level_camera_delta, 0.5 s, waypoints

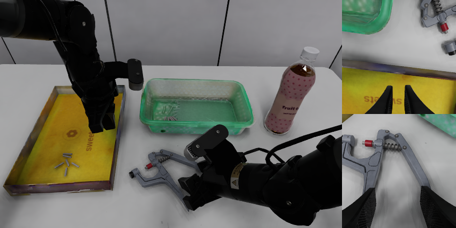R 51 410 258, -48 70 52, 74 1 67, 49. L -129 354 352, 11 99 5, 17 3 -99, 12. Camera 445, 1 68 73, 100 -1 0

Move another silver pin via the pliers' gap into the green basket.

R501501500499500498499 L438498450498556509499
